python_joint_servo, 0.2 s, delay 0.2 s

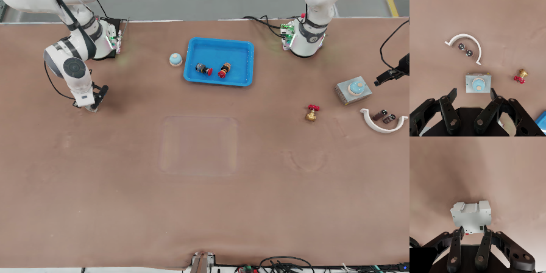R joints 1 4 3 -160 -41 147 -24, 309 -549 25, -15 -37 -92, 93 -37 0, 45. L joints 25 -16 8 -150 4 131 11, 321 746 181, -8 -3 -100, 35 -94 0, 83. Camera 864 33 1039, -34 -1 -94, 0 100 -2
right.servo_j([0.024, 0.075, 0.050, -2.794, -0.714, 2.569, -0.420])
right.gripper.move(0.045)
left.servo_j([0.436, -0.271, 0.143, -2.615, 0.064, 2.281, 0.184])
left.gripper.move(0.083)

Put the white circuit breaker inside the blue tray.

right.servo_j([0.024, 0.070, 0.050, -2.793, -0.708, 2.566, -0.426])
right.gripper.move(0.005)
left.servo_j([0.436, -0.271, 0.143, -2.615, 0.066, 2.282, 0.184])
left.gripper.move(0.084)
